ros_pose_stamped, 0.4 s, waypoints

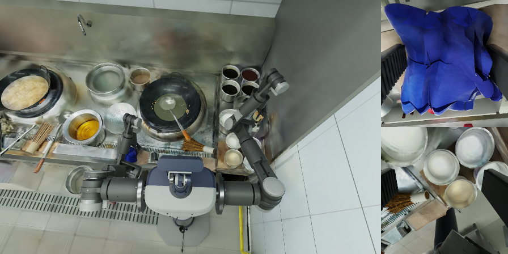R 464 -383 394, 1 -2 -100, -68 -73 1, 75. L 352 379 11, -29 7 -95, -25 -97 1, 69. Camera -173 -29 1378, 48 0 -88, 3 -100 2
right_pose: {position: {x: 0.4640, y: -0.3827, z: 0.3936}, orientation: {x: 0.931, y: -0.365, z: 0.011, w: 0.007}}
right_gripper: {position: 0.0748}
left_pose: {position: {x: 0.3523, y: 0.3792, z: 0.0105}, orientation: {x: -0.980, y: 0.127, z: 0.151, w: 0.015}}
left_gripper: {position: 0.0689}

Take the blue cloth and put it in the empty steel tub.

left_pose: {position: {x: 0.3529, y: 0.3790, z: 0.0148}, orientation: {x: -0.980, y: 0.132, z: 0.150, w: 0.015}}
left_gripper: {position: 0.0459}
